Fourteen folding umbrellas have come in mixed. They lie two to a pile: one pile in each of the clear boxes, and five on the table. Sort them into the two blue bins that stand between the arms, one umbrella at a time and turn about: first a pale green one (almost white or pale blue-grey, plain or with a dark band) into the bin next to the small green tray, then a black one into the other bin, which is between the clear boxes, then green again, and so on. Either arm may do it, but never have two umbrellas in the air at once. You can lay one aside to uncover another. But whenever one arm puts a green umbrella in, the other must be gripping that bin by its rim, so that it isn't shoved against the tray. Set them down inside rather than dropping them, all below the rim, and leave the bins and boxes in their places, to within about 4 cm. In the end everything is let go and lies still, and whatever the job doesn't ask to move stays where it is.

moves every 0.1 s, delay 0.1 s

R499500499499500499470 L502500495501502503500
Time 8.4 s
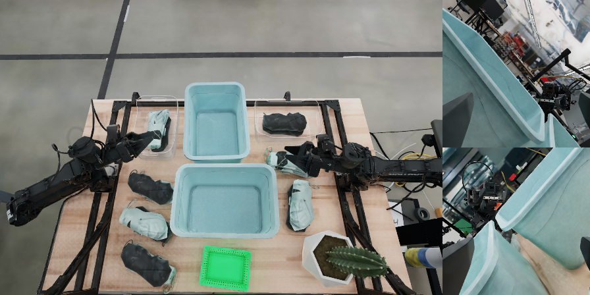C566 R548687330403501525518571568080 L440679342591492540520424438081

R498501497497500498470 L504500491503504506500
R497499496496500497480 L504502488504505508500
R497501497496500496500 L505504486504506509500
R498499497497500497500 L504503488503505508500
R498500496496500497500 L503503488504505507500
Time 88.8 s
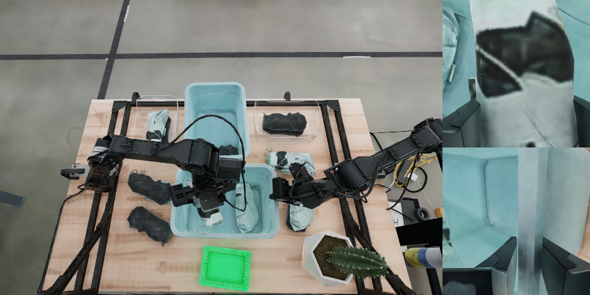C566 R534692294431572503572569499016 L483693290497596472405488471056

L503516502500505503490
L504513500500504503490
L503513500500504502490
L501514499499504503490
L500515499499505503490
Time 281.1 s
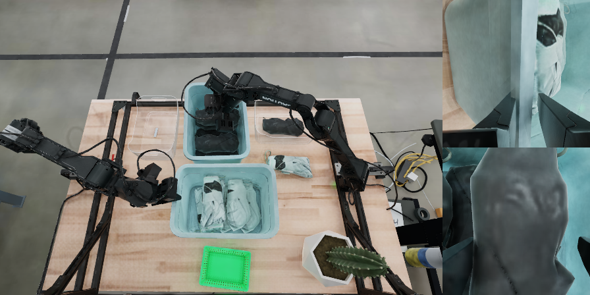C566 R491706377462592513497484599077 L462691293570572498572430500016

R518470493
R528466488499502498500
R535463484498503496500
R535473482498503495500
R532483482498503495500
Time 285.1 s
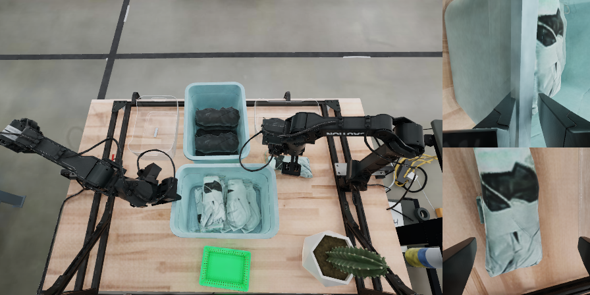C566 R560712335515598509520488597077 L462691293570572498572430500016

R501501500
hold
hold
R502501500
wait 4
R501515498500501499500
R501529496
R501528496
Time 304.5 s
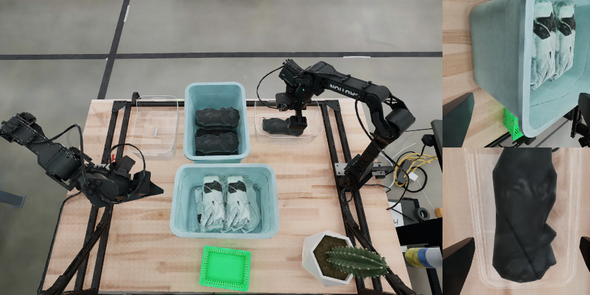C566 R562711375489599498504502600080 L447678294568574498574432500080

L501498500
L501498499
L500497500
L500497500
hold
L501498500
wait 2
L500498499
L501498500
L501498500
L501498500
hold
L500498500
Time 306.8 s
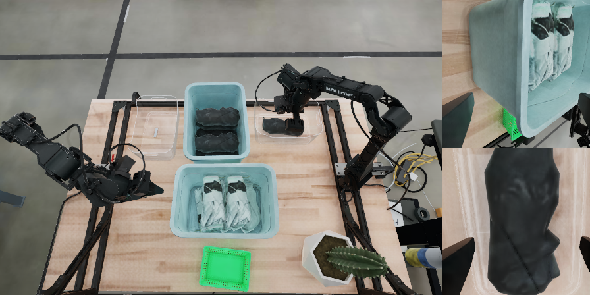C566 R560719377489599498509503600080 L447677294568573498573432500080

R497528501
R499528499
R498518501
R498508500501499501460
R500503500500500500460
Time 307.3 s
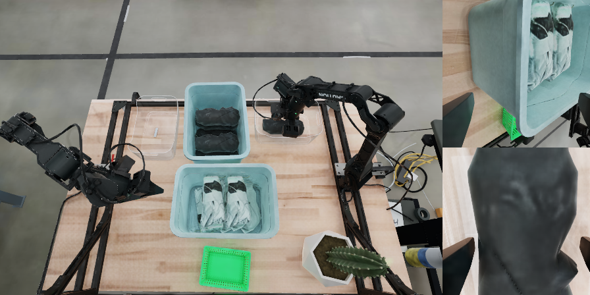C566 R560729376489599498508503600069 L447677294568573498573432500080

R500500500500500500460
R500499500500500500460
R500492500500500500460
R501484500500500500460
R500471500500500501460
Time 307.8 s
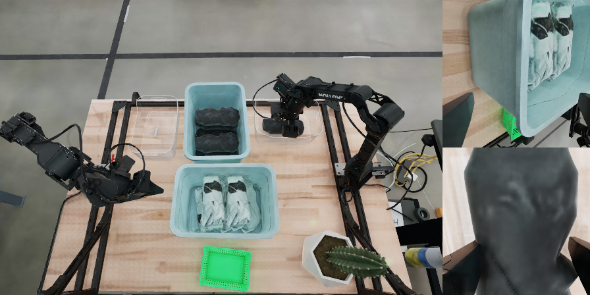C566 R560727376490599497508503600062 L447677294568573498573432500080

R499461500
R490451496502500504490
R483447491503499505490
R477449488503498506490
R476452488503498506490
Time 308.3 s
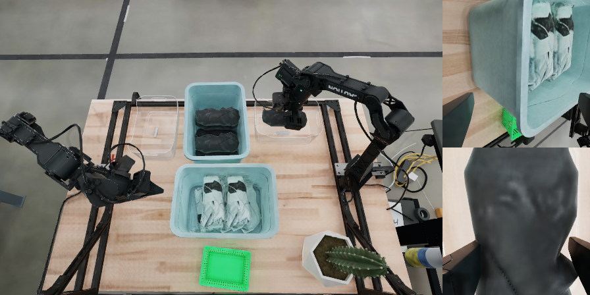C566 R555704373484599500507501600062 L447677294568573498573432500080

R478461490502498506490
R480469491502499505490
R489483496501500503490
R496494499
hold
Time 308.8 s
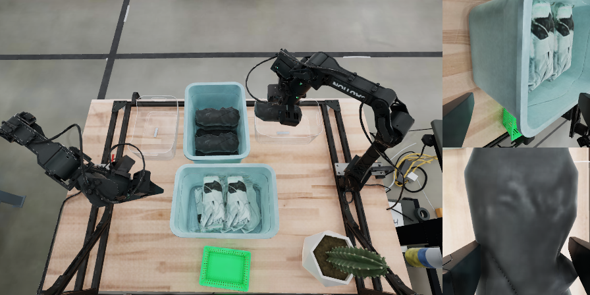C566 R547692370478598502506499600062 L447677294568573498573432500080

hold
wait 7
R493492497501500501490
R485482493502500503490
R473474488503499505490
R466473487503499506490
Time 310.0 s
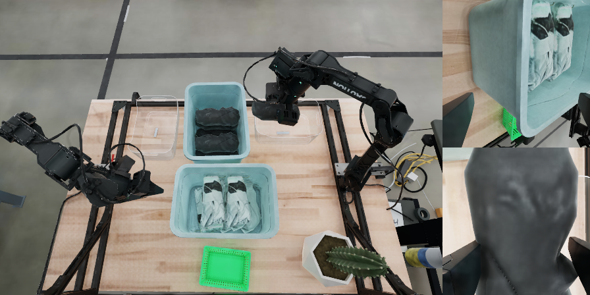C566 R542686368474597505505496600062 L447677294568573498573432500080

R462476487502498506490
R465483488502499505490
R468486489502499504490
R476491491501499503490
R476494491501499503490
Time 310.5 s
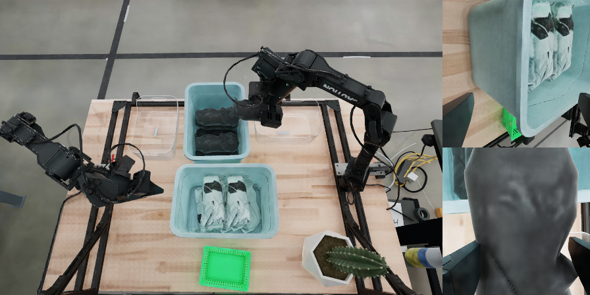C566 R525677362466594507502493600062 L447677294568573498573432500080

R471494491502499503490
R465493488502499504490
R475495491
R476499492501500502490
R470504491501499502490
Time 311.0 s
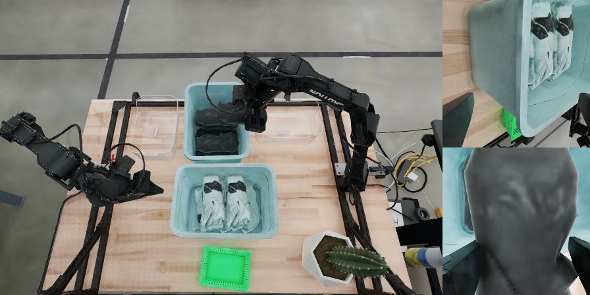C566 R511675358462592509501490600062 L447677294568573498573432500080

R465506488501498503490
R475503492
R479511494
R476520495
R478519494500499499490
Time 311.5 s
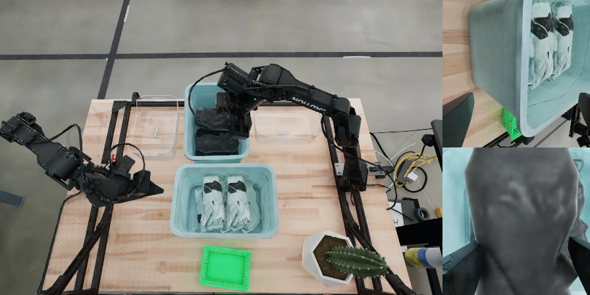C566 R498681354460591510500489599062 L447677294568573498573432500080

R485524497499499497490
R489529500499499496490
R490532501499500495490
R494518500499500497490
R497514500499500497490
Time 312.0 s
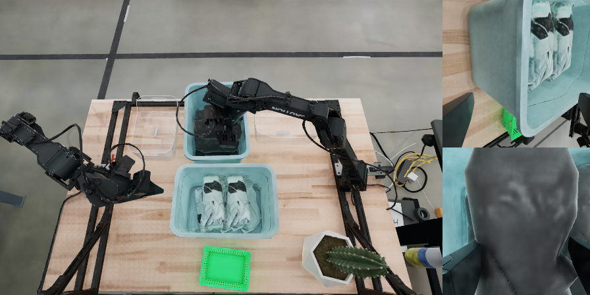C566 R492694353465593507498491600062 L447677294568573498573432500080

R500514503499500497490
R499517501499499496490
R499513502499500497490
R499510502
R499506500
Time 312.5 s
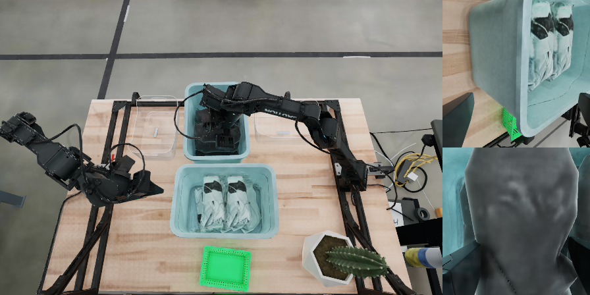C566 R492700354470595506497493600062 L447677294568573498573432500080

R500506500
R500504499
R500505500
R500505500
R500504499
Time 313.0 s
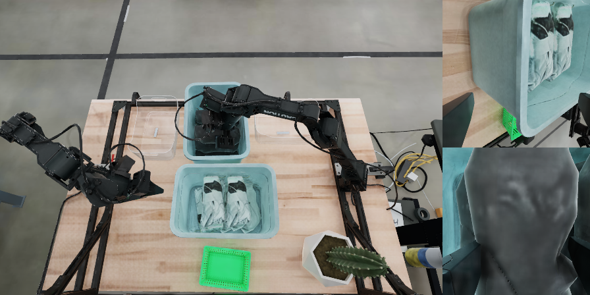C566 R492703354470595506497493600062 L447677294568573498573432500080

R500504501
R500503499
hold
hold
hold
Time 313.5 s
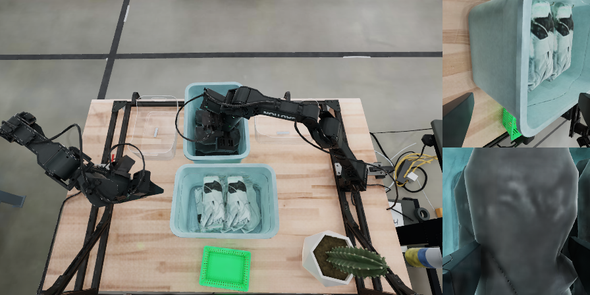C566 R492704354470595506497493600062 L447677294568573498573432500080

hold
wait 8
R500500499500500499514
R500499500500500499514
R503490500500500500512
R506483499
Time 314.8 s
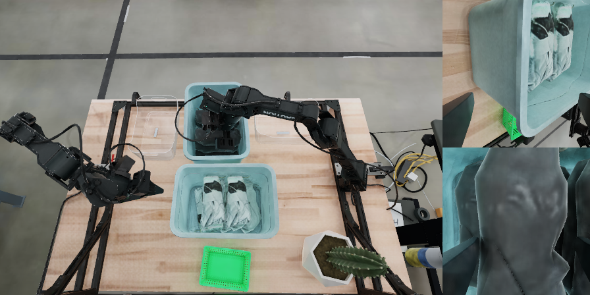C566 R492703354470595506497493600074 L447677294568573498573432500080

R511474497
R514467497
R519462494501500502500
R522458493501500504500
R522463493502500505506
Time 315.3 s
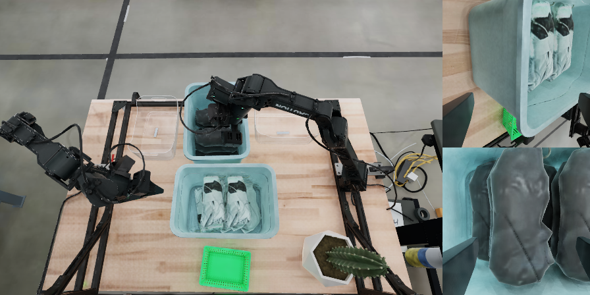C566 R499685352466594507498492600074 L447677294568573498573432500080

R522467492502500505506
R519477493501500504500
R515481494501500503500
R509491497
R503498499
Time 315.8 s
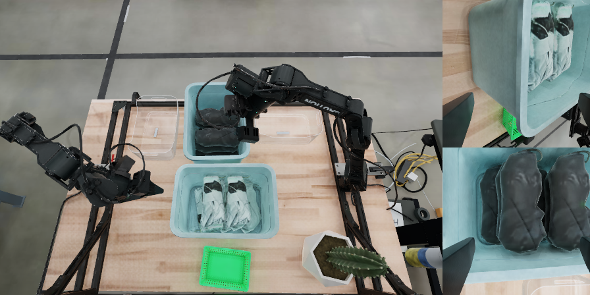C566 R507672349460591509498489599079 L447677294568573498573432500080

hold
hold
hold
hold
hold
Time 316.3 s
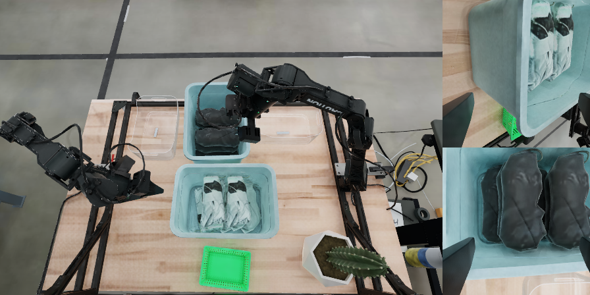C566 R507673349460591509498489599079 L447677294568573498573432500080

hold
hold
hold
hold
hold
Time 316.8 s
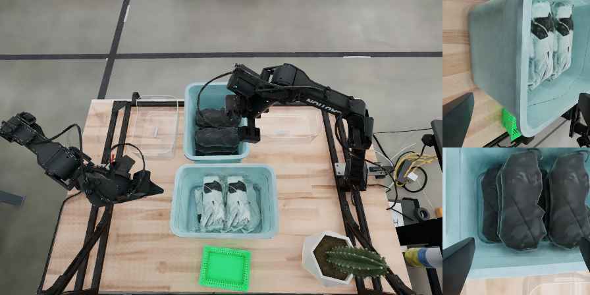C566 R507673349460591509498489599079 L447677294568573498573432500080

hold
hold
hold
hold
hold
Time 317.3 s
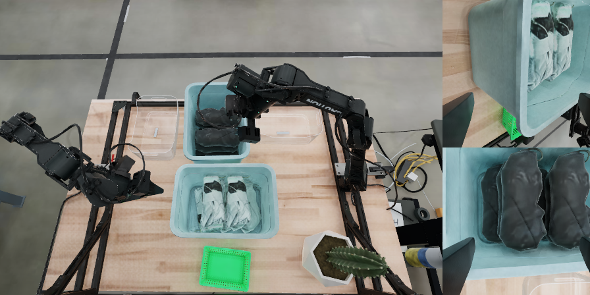C566 R507673349461591509498489599079 L447677294568573498573432500080

done
